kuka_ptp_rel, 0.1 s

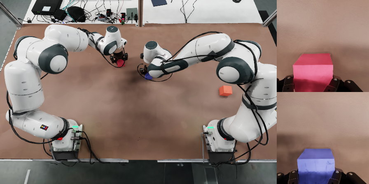R joints 31 37 18 -105 -16 139 54, 425 -52 28, -1 -2 -100, 6 -100 2, 54. L joints -23 37 -11 -105 8 141 -50, 541 180 26, -2 -3 -100, 21 -98 2, 58. Camera -110 24 1019, 36 1 -93, 0 -100 0

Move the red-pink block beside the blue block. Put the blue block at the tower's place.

R: PTP_REL {A1 -0.07, A2 -0.24, A3 0.06, A4 -0.22, A5 0.02, A6 0.06, A7 -0.02}
R: GRIP(13.6)
L: PTP_REL {A1 0.14, A2 -0.08, A3 -0.14, A4 0.09, A5 -0.20, A6 -0.33, A7 0.18}
L: GRIP(17.4)
